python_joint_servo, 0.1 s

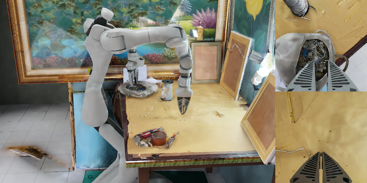R joints 30 -3 -124 -81 85 -58 19, 317 18 38, -1 0 -100, 99 -14 -1, 5. L joints 160 63 -75 -148 -17 74 -56, 51 443 103, 4 3 -100, -72 -69 -5, 39. Base. Camera -171 -1703 823, 11 93 -34, 99 -12 0
right.servo_j([0.522, -0.053, -2.158, -1.422, 1.488, -1.006, 0.331])
right.gripper.move(0.005)
left.servo_j([2.795, 1.105, -1.301, -2.581, -0.296, 1.286, -0.976])
left.gripper.move(0.039)
base.move(0.000, 0.000, 0.000)

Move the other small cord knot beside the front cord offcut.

right.servo_j([0.525, -0.054, -2.157, -1.434, 1.489, -1.007, 0.328])
